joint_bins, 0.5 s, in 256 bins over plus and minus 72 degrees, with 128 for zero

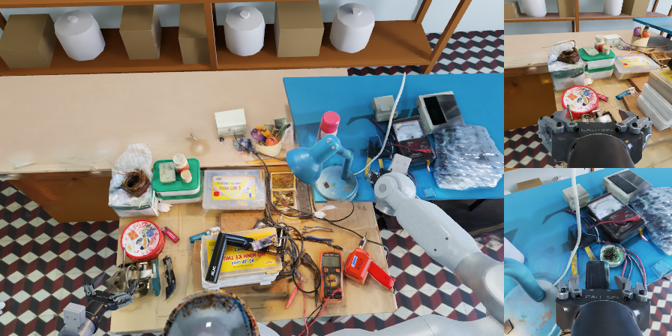R joints -106 -19 58 98 137 -16 42, 555 -514 260, 52 -28 -80, -47 -88 0, 68. L joints 134 -52 -69 -135 -46 16 10, 293 324 200, 78 -22 -59, -26 -97 3, 101. Camera -7 -47 1363, 49 -3 -87, -5 -100 1

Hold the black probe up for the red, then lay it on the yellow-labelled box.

148 135 130 133 145 104 148 174 128 128 128 128 128 128 128 255
